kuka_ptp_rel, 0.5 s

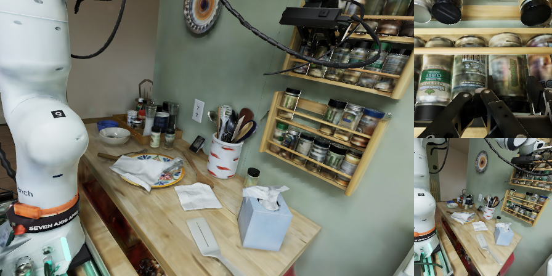R joints 2 -3 -25 -93 23 132 -33, 663 -234 566, 70 1 -71, 0 100 1, 45. Camera -81 -524 514, 69 63 -37, 71 -68 17

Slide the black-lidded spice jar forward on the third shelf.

PTP_REL {A1 0.05, A2 -0.05, A3 -0.07, A4 -0.01, A5 0.00, A6 -0.06, A7 0.01}
GRIP(5.5)
